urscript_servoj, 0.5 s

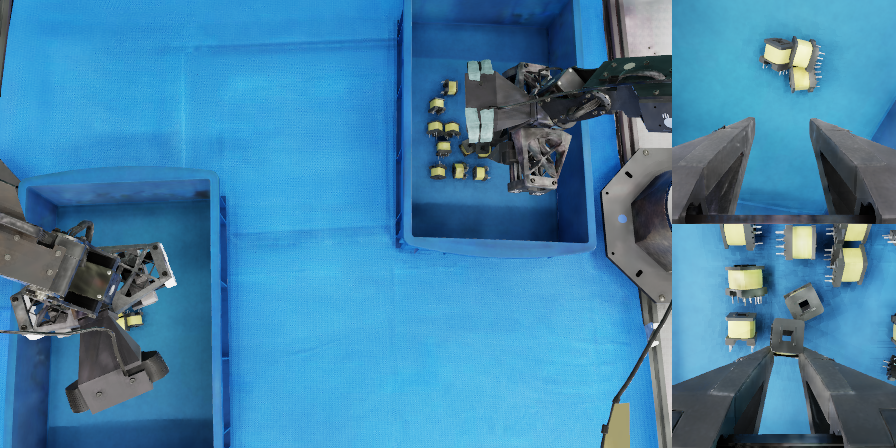R joints -27 -10 59 18 26 -42, 100 -228 46, 1 29 -96, 100 -1 1, 13. L joints -20 -7 43 -5 57 50, -101 233 88, -5 8 -100, -39 92 9, 30. Camera -163 9 802, 21 -4 -98, 0 -100 4
servoj([-0.4792, -0.1702, 1.0303, 0.3125, 0.4608, -0.7333]) # right
rq_move(201) # right
servoj([-0.3567, -0.1199, 0.7455, -0.0892, 0.9991, 0.8690]) # left
rq_move(130) # left

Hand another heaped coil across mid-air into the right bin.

servoj([-0.4806, -0.1338, 1.0573, 0.3339, 0.4136, -0.7647]) # right
rq_move(255) # right
servoj([-0.3844, -0.0883, 0.7909, -0.1117, 0.9532, 0.8731]) # left
rq_move(127) # left
